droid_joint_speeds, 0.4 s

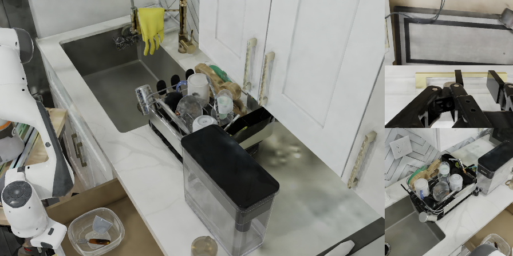R joints -32 30 -25 -111 19 136 -104, 336 -515 -75, -2 1 -100, -58 81 3, 32. Camera 807 -1160 1106, -5 73 -68, 100 8 1

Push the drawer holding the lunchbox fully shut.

[-0.01, 0.00, 0.00, 0.00, 0.00, 0.01, 0.01, 0.63]
